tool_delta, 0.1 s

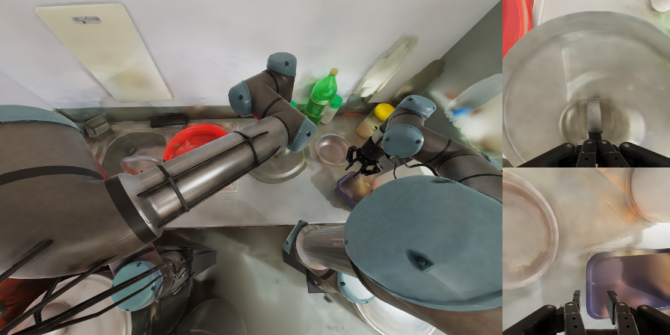R 429 644 271, -10 97 -23, 54 -14 -83, 36. L 95 575 346, 6 98 -20, 96 0 29, 1. Camera 776, 0 91 41, 100 0 0

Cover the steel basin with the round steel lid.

R500500500500500500499 L500501514500500500499
